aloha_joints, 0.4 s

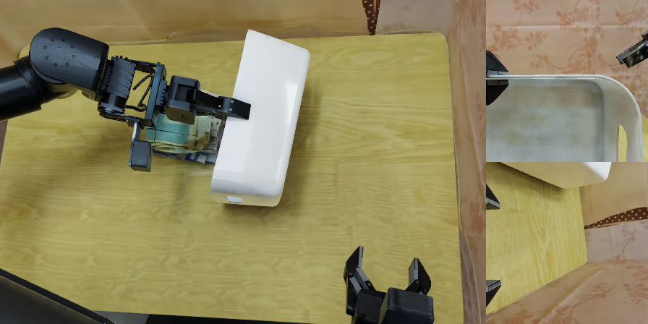R joints 62 -30 -3 -148 -26 25 -17, 249 -229 198, 81 13 -58, 15 -99 -1, 72. L joints -34 51 -66 -87 -54 -37 18, 394 61 206, 20 -96 -21, -3 21 -98, 3. Camera 202 -126 871, 16 22 -96, 37 -92 -15
[-0.601, 0.893, -1.159, -1.517, -0.947, -0.653, 0.322, 0.03, 1.084, -0.531, -0.054, -2.580, -0.452, 0.445, -0.295, 0.67]

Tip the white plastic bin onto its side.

[-0.592, 0.875, -1.170, -1.484, -0.994, -0.640, 0.371, 0.00, 1.084, -0.531, -0.054, -2.580, -0.452, 0.445, -0.295, 0.67]
